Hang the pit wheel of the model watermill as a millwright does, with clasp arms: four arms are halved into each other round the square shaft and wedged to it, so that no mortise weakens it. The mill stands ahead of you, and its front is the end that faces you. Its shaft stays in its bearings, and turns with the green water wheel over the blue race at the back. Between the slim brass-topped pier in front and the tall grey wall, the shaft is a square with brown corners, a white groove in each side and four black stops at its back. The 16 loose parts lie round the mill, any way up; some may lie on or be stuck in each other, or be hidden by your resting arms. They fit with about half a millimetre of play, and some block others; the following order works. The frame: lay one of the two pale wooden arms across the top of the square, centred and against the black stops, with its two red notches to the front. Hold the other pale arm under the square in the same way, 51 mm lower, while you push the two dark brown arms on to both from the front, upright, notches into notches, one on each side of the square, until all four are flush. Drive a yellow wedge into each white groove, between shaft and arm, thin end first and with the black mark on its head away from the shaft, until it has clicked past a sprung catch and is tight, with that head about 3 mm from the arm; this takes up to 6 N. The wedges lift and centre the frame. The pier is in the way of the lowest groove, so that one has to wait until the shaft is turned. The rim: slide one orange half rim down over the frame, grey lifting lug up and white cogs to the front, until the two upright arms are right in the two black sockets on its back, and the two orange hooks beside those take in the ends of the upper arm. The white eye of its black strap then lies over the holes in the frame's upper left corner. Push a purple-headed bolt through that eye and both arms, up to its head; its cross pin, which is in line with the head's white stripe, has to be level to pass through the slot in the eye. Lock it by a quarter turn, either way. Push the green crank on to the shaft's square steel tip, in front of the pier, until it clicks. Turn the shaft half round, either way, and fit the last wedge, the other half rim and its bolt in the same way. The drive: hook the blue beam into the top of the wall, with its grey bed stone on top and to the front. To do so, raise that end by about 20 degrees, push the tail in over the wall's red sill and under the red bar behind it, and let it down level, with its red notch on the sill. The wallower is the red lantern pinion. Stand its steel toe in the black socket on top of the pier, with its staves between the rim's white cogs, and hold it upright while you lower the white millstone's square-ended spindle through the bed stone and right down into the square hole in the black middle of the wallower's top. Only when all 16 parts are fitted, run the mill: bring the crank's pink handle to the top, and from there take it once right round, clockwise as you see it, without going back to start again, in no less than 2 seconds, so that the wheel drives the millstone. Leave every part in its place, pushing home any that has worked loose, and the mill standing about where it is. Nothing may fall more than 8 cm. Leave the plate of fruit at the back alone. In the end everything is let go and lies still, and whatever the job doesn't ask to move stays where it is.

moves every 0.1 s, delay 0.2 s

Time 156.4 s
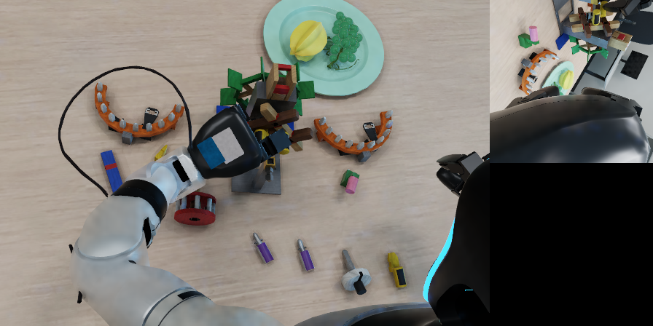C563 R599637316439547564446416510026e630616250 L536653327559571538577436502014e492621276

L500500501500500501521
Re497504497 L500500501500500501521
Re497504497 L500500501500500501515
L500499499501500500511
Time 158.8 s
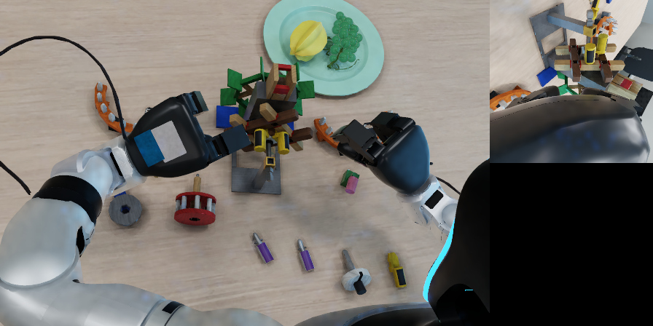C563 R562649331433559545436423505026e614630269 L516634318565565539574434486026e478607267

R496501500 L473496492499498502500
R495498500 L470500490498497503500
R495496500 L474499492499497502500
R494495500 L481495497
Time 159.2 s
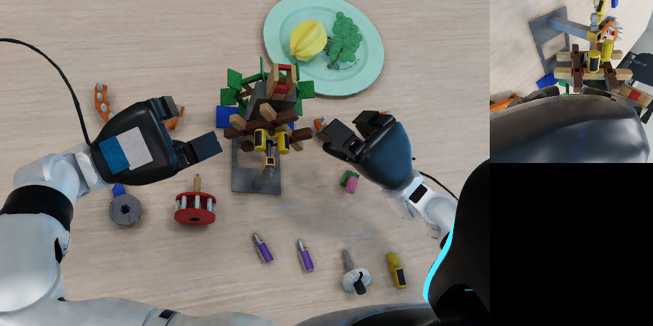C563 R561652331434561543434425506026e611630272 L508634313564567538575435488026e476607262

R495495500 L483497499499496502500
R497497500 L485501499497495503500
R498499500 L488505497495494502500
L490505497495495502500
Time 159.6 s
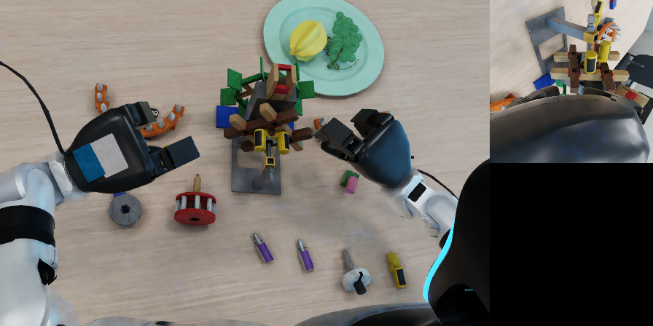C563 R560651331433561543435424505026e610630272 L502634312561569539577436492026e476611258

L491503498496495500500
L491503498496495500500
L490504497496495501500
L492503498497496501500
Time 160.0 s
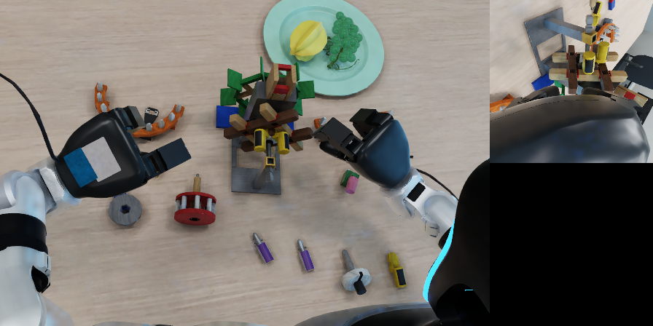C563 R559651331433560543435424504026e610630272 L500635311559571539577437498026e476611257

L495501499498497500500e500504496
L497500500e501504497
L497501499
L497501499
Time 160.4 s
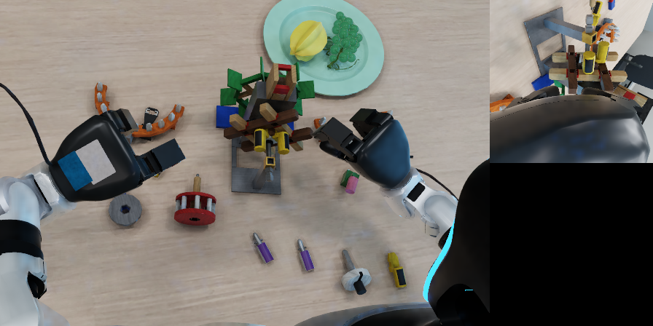C563 R559651331433560543435424504026e610630272 L499636311558572539577436502026e476611256

L497502499
L498501499
hold
hold
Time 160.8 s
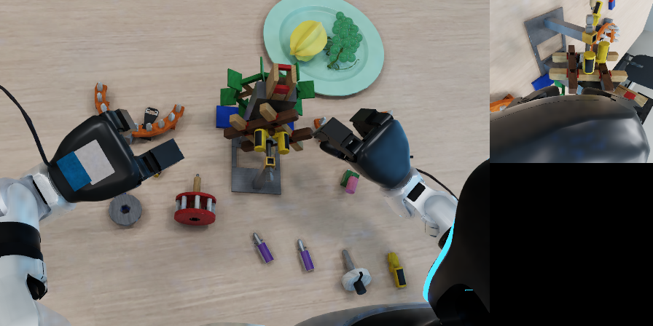C563 R559651331433560543435424504026e610630272 L498636311557572539577437503026e476611255

hold
hold
R496504504
R492508507
R489512508501500500500
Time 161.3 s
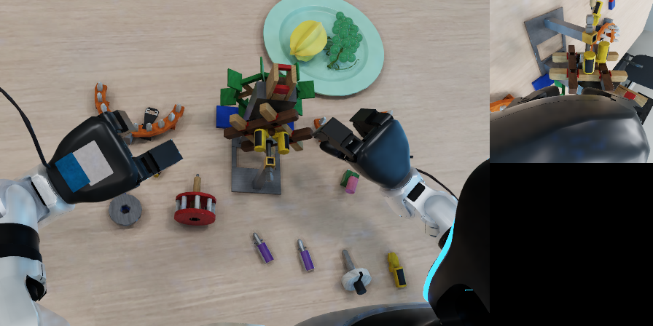C563 R559651332433560543435424504026e609630273 L498636310557572539578437503026e476611255

R490514508
R494512505
R498508503
R500504500
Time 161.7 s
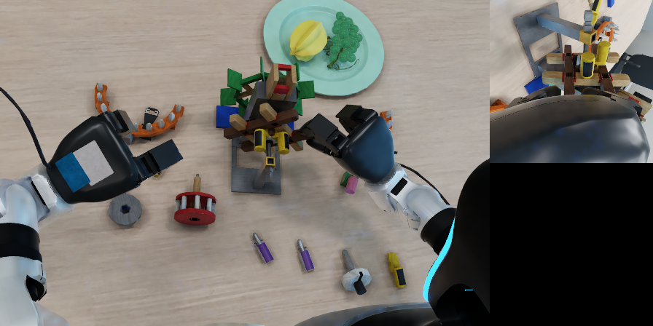C563 R555654335432559544436424503026e604631276 L498636310557572539577437503026e476611255

hold
R499501500500499500475
R499501500500499500475
R500501499500500500485
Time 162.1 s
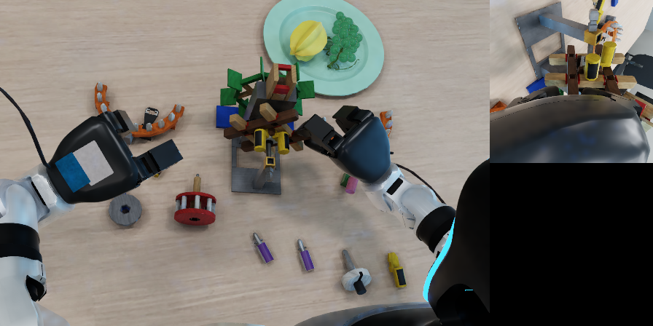C563 R555655335433559544435424503017e603631277 L498636310557572539577437503026e476611255

R500501499500500500491
R499500499500500500492
R500500500500500499492
R500500502499498499492
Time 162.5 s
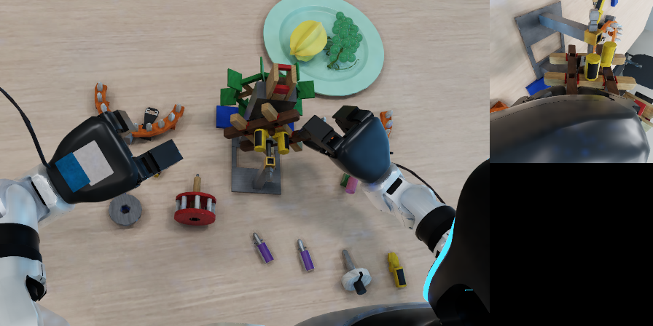C563 R555655335432559544435424503012e603630278 L498636310557572539577437503026e476611255

R500500503499496499492
R500500505499495499492
R501501505499496499492
R499498503499497494492
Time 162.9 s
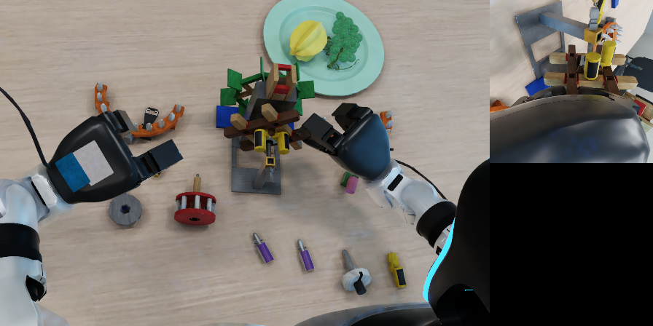C563 R554655336432560541434425501012e603629279 L498636310557572539577437503026e476611255

R498495501499499489492
R496491500500500485492
R496491500500500484492
R495491501499500484492
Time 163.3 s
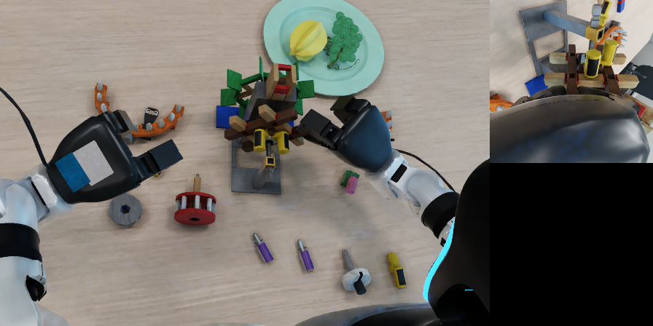C563 R554654336438568539426432499012e604628280 L498636310557572539577437503026e476611255

R495491501500501484492
R494491500500501484492
R494491500500501484492
R493492500499500485492
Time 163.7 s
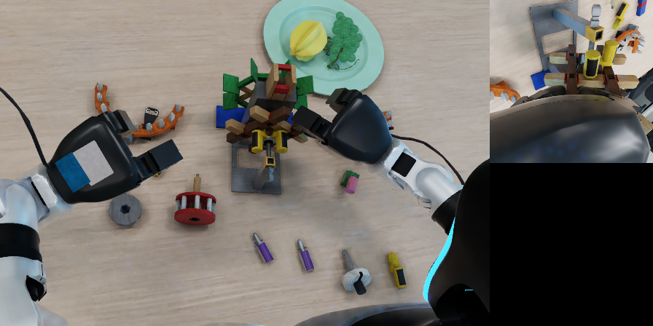C563 R552651336455580539413451500012e608626280 L498636310557572539577437503026e476611255

R493492501500500485492
R493493500500499485492
R493493500500500484492
R493493500499500484492
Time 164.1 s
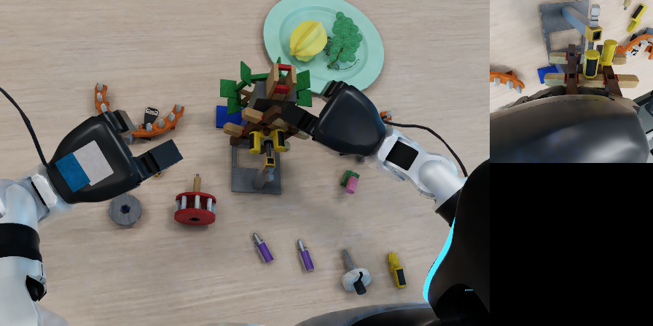C563 R551649336469587539406466500012e608624282 L498636310557572539577437503026e476611255

R492494500499500484492
R492494500499500485492
R492495500500500485492
R494496500500500491492
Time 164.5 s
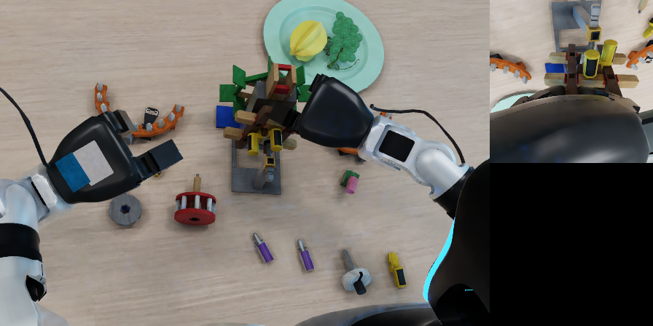C563 R549647336488591539401487500012e607622285 L498636310557572539577437503026e476611255

R497498500500500496492
R499499500
R500500500
hold
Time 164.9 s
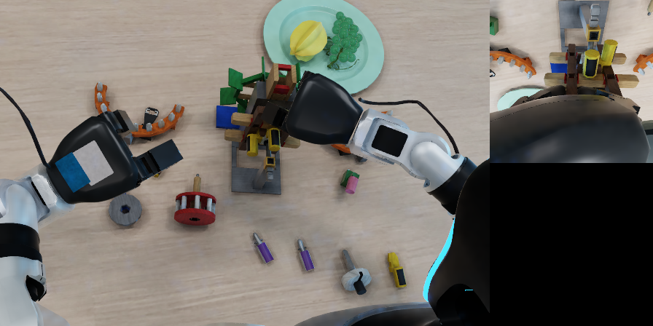C563 R548647336495592540400495500012e605621287 L498636310557572539577437503026e476611255

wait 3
R500500500499500500522
R500500500499500500522
R500500500500500500514
R501498502501502500511
R501497502501502500508
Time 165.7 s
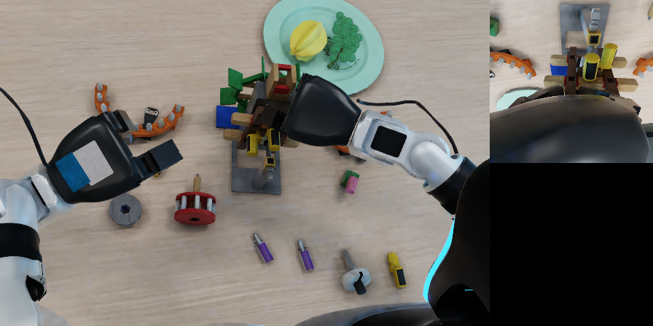C563 R547647336496592539400496499020e605621287 L498636310557572539577437503026e476611255

R500497502500501501506
R500498501500500501506
R500499501501500500505
R500499501501500500505
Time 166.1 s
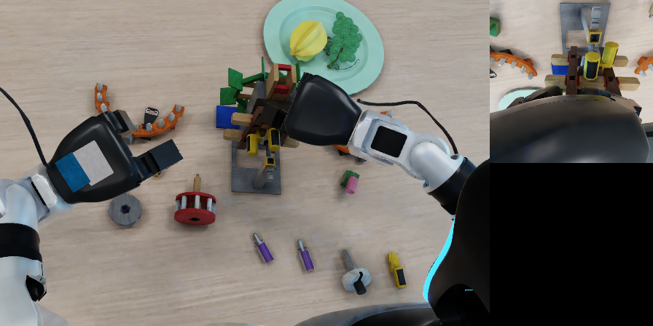C563 R548647336496592539400496500023e605621287 L498636310557572539577437503026e476611255

R500490497501500500505
R500481492500500501505
R504468487500499502496
R508462483498499503500
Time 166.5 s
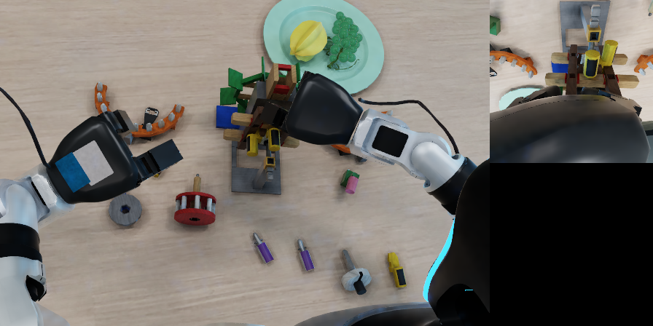C563 R548644336497591540400496500023e607620287 L498636310557572539577437503026e476611255

R519459479495498509500
R528457477493498516500
R532465478491498520500
R527469480492498523500
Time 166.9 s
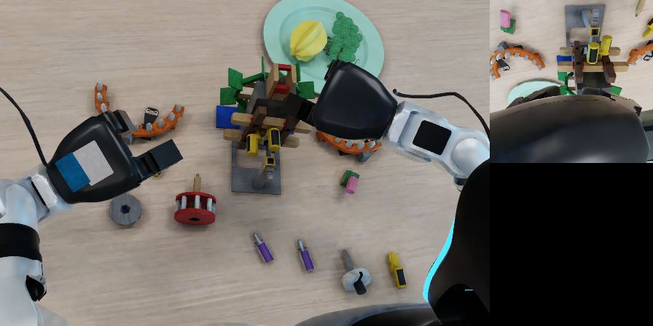C563 R557629329487593535401485501023e616617282 L498636310557572539577437503026e476611255

R525475482492499524500
R525479484492500524500
R524483485492501523500
R523485486493502523500
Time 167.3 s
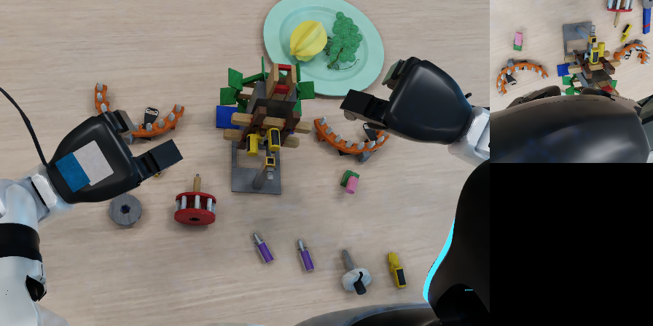C563 R566623324465590526407463504023e625614274 L498636310557572539577437503026e476611255

R523487487493504523500
R523488488493504523500
R523490488493505522500
R522492488492505521500
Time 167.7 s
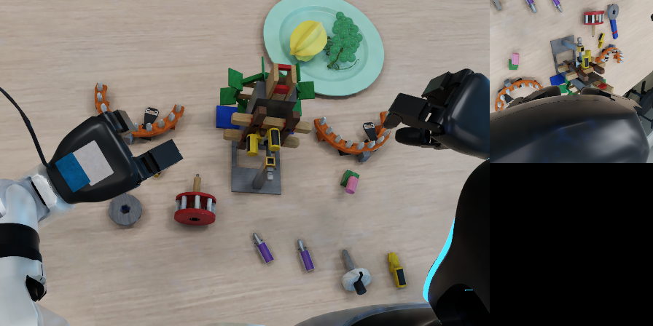C563 R575619319441578518423438514023e630613263 L498636310557572539577437503026e476611255

R521494487492507521500
R520495487492507521500
R520496487492509521500
R519496487492509520500
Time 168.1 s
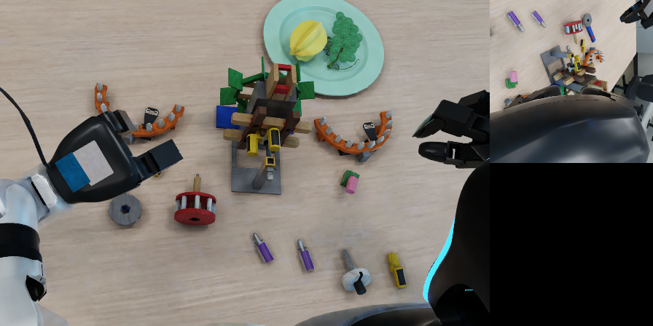C563 R582619315426566516439425526023e631614255 L498636310557572539577437503026e476611255

R519498487492510520500
R517498487492510520500
R511498491495506513500
R509499492495506511500
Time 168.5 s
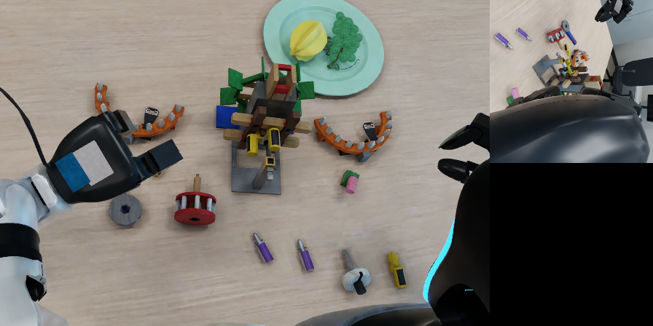C563 R588619311415549520462417541023e631615246 L498636310557572539577437503026e476611255

R509501491495507510500e494504483
R510503490493508511500e493504481
R507502494495505507500
R505502495496503506500
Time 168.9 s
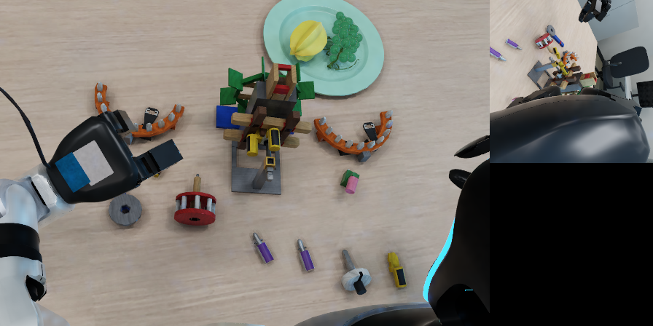C563 R592618308411539525477416548023e629616241 L498636310557572539577437503026e476611255

R505503494495504506500
R506504492494505507500
R507503492495506507500
R507503493495506507500
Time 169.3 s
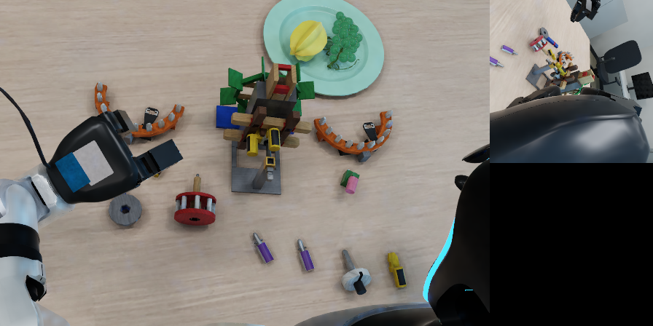C563 R594619306410533528486417554023e628617236 L498636310557572539577437503026e476611255

R504503495496503505500
R502502497497501502500
R501503498
R501503497
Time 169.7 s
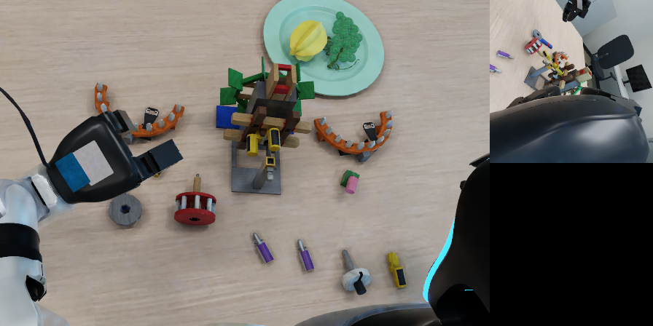C563 R595619306410530531492417555023e627616234 L498636310557572539577437503026e476611255

R501503497
R501503497
R500502498
hold
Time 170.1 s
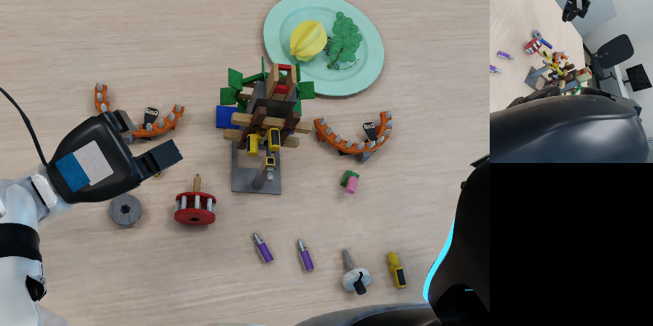C563 R595619305410530531492418556023e627616234 L498636310557572539577437503026e476611255

hold
hold
hold
R504503495497505506500
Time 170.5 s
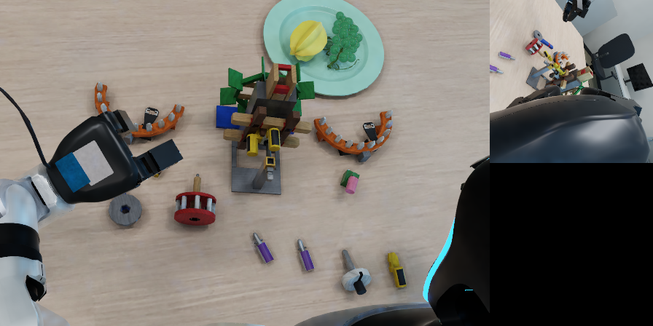C563 R595619305410530531493418557023e626616232 L498636310557572539577437503027e476611255

R509505490493510511500
R513506487491515514500
R513505488490516514500
R512506488490516513500
R512506488490517512500
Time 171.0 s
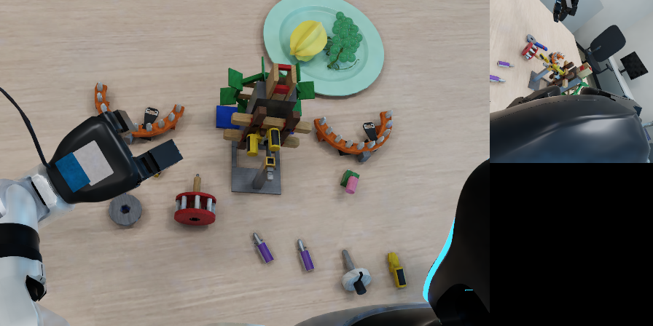C563 R599622301411522541512425565023e624614226 L498636310557572539577437503027e476611255

R511508488490517511500
R510509487489517511500
R509511487489517511500
R508511486488517510500
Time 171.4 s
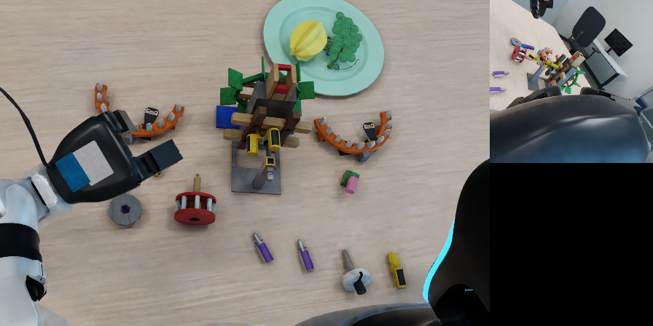C563 R604625296420516558538439570023e618610217 L498636310557572539577437503027e476611255

R507512486487517509500
R507513486487517509500
R506515486487517508500
R505516485486517507500
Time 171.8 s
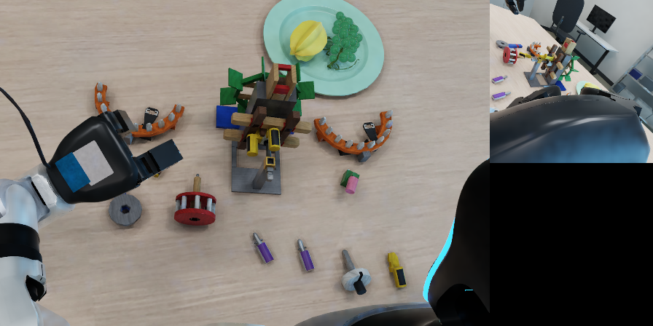C563 R607628292430517570556453568023e613607211 L498636310557572539577437503027e476611255

R504517484485518506500
R504517484485518506500
R503519484484517505500
R502520484484517505500
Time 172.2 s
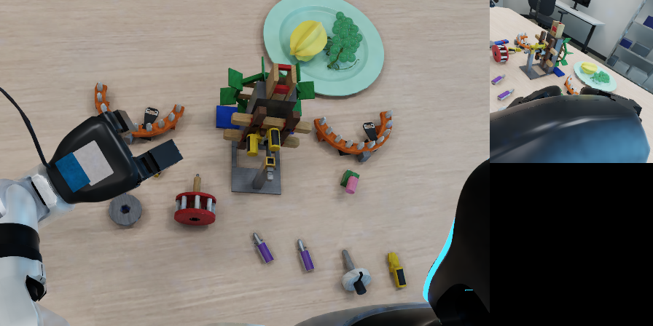C563 R610633287445525580573469560023e608604208 L498636310557572539577437503027e476611255

R500523484483517505500
R499524483482517504500
R497527483481516504500
R495527484481515504500
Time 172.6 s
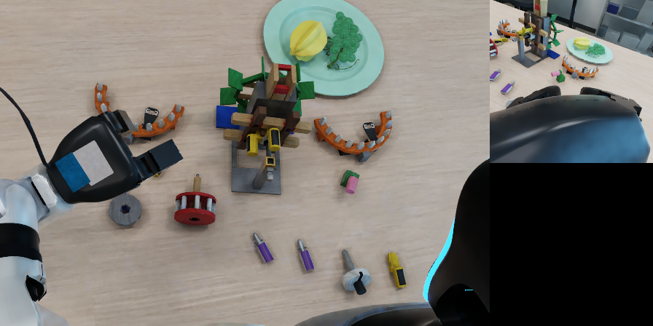C563 R611641282461539584586483548023e608604208 L498636310557572539577437503027e476611255

R491529486482516504500
R489532483481518504500
R485537486482515503500e468543502
R483539488482510502500e462541504
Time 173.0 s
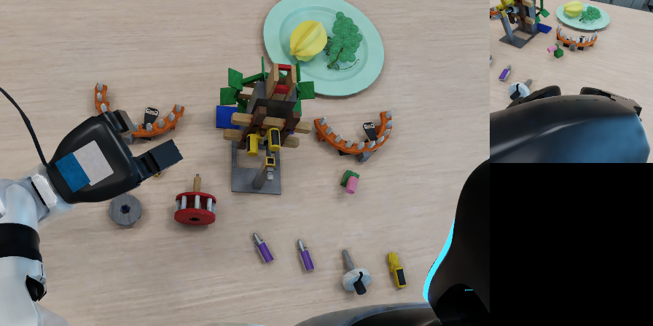C563 R610650278476554580594493533023e614609214 L498636310557572539577437503027e476611255

R486537490483507500500
R489531495487503498500
R489526499491502498500
R489522500494501499500e478514506
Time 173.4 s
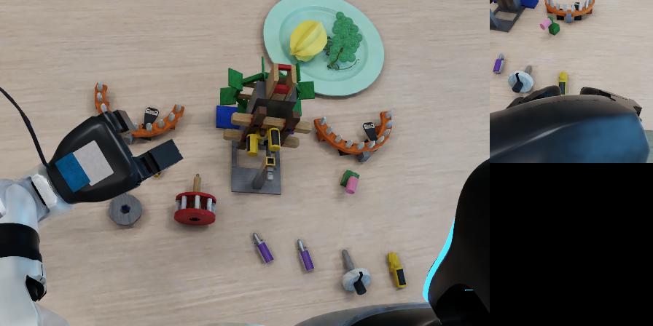C563 R606662277483566573598500522023e604622216 L498636310557572539577437503027e476611255

R491518500496500499500e477510503
R493514500497500499500
R496510502497499498500
R495509502
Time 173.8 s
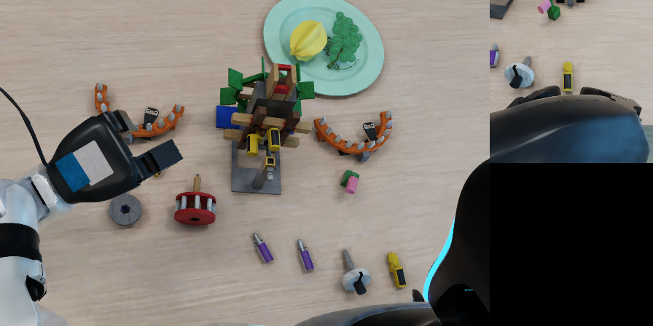C563 R603669278485570570598501520023e598627218 L498636310557572539577437503027e476611255

R494509501e484504502
R494509500498500500500e480504502
R496505500e488502502 Le500500501
R497505500498499498500
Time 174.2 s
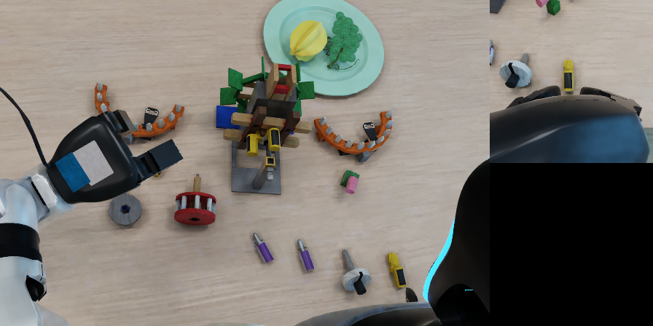C563 R602672279485571569598502518023e595628220 L498636310557572539577437503027e476611255

R495504501
R494503500
R494501500
R494501500
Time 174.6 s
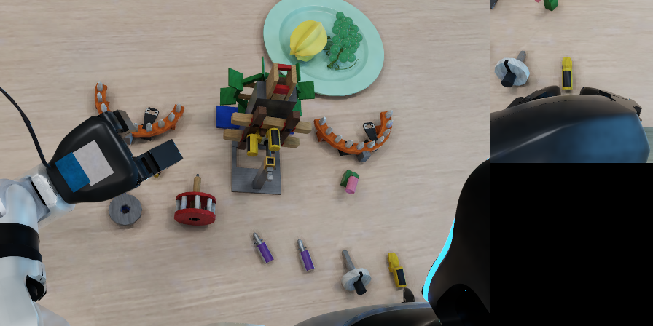C563 R602673279487572568598500519023e593629220 L498636310557572539577437503027e476611255

R494501500
R494501500
R496500500
hold
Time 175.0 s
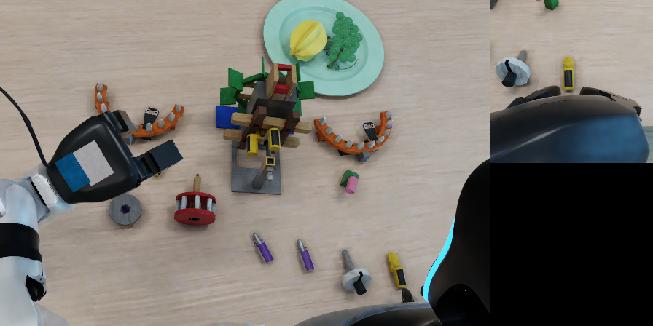C563 R602673279487572568598501519023e593629220 L498636310557572539577437503027e476611255

hold
hold
hold
Re503500500 Le500500501
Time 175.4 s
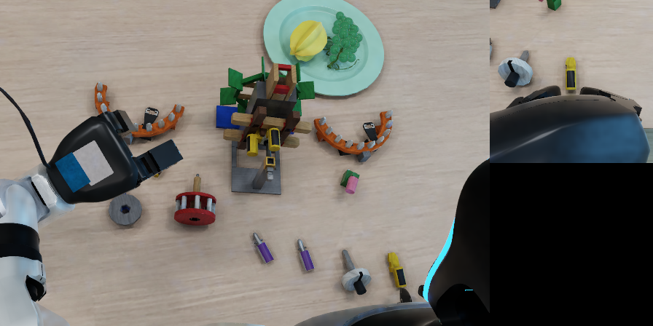C563 R601673279486572568598500519023e593629220 L498636310557572539577437503027e476611255

R499505505
R498506505e504504506 Le500500501
R498508506
R498509506
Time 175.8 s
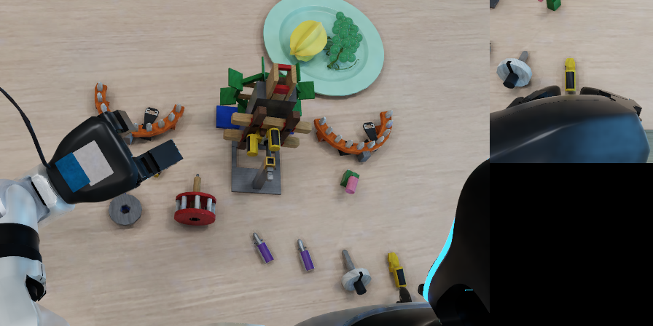C563 R601674280487572568598500519023e593630222 L498636310557572539577437503027e476611255

R499509508
R499508506
R500507505
R499507505
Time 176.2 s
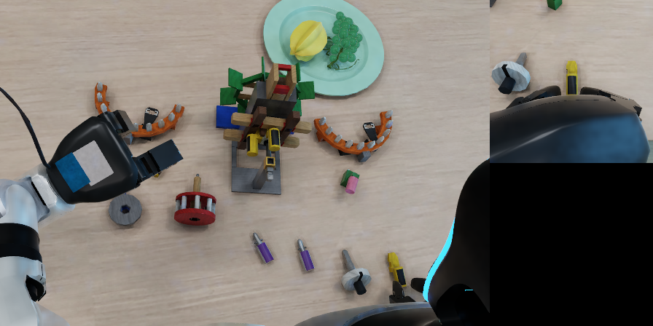C563 R600677283487572568598499520023e593632224 L498636310557572539577437503027e476611255

R499506505
R499506505
R500504504
R500503503
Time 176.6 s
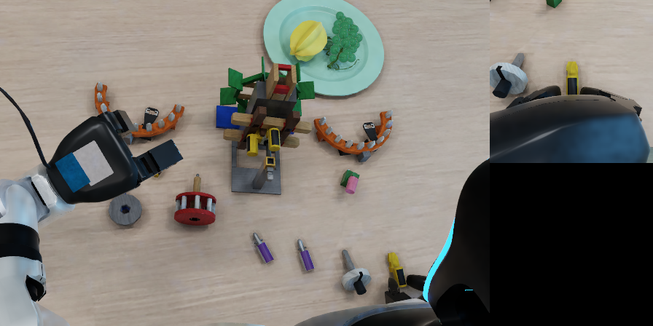C563 R600679284486572568598500520023e593633226 L498636310557572539577437503027e476611255

hold
hold
R499500501500500501478
R500500501500500501478
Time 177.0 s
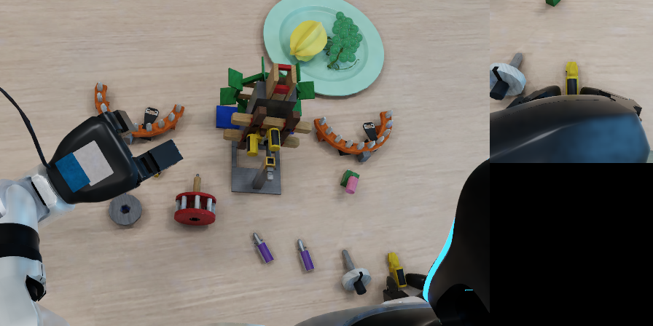C563 R600679284487572568598500520023e593634227 L498636310557572539577437503027e476611255

R500500501500500501487
R500500501501500501489
R500500500500500500489
R499500500500500500489
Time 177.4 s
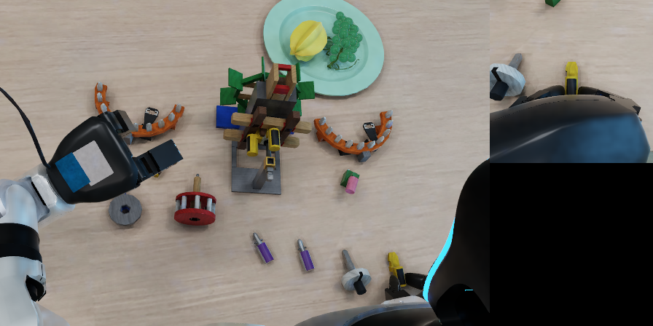C563 R600679285486572568598500520015e593634227 L498636310557572539577437503027e476611255

hold
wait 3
R502488502500494503490
R504476505500489506490
R503473505505485507490
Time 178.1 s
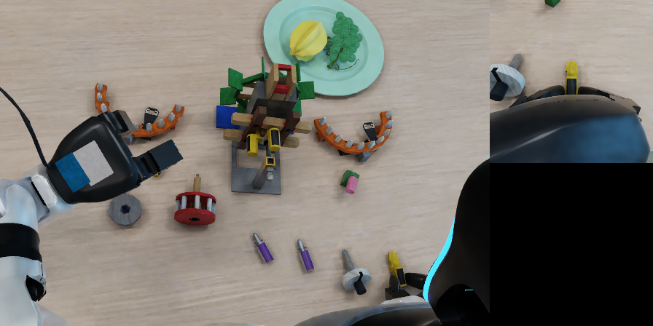C563 R600679285485572568598501521015e595633226 L498636310557572539577437503027e476611255

R500477504509486507490e519486485
R497482504513486507490e519482483
R495482507516486507490
R494481509517484506490
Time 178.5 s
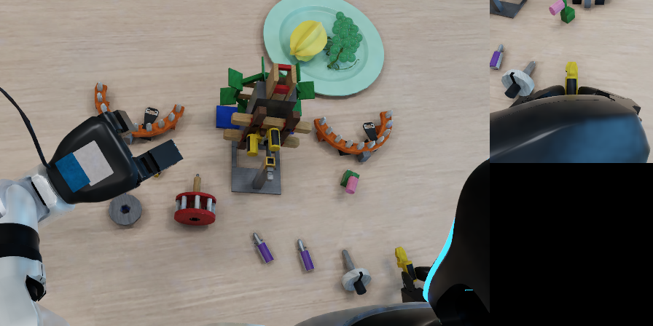C563 R600670286464563568591508540014e603628222 L498636310557572539577437503027e476611255

R491480510518484507490
R490479511518484506490
R489479511517484506490
R487478512516484506490
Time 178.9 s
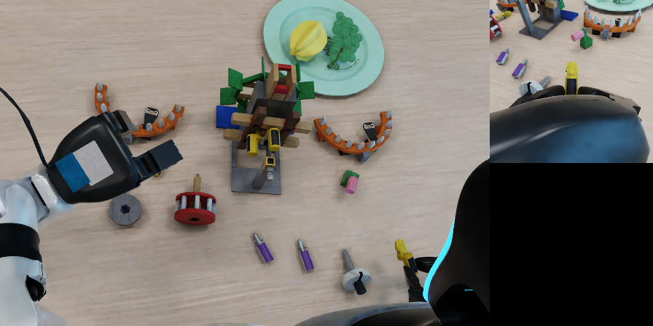C563 R597665288448548571582507556014e609623219 L498636310557572539577437503027e476611255

R485477513515483505490
R483475514515482505490
R482474514514482504490
R480472516514482504490
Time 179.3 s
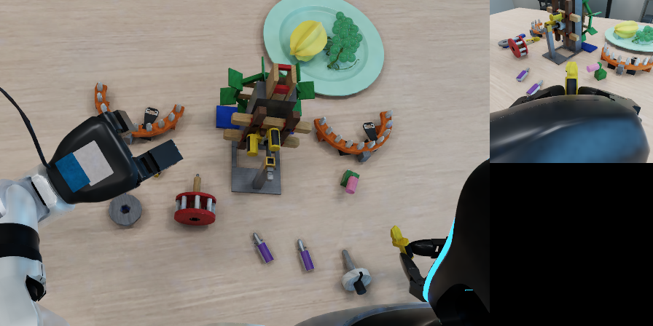C563 R590656292428529563567502575014e614620220 L498636310557572539577437503027e476611255

R479470518514482503490
R477467520514481503490
R475466520513481503490
R474464521512481502490
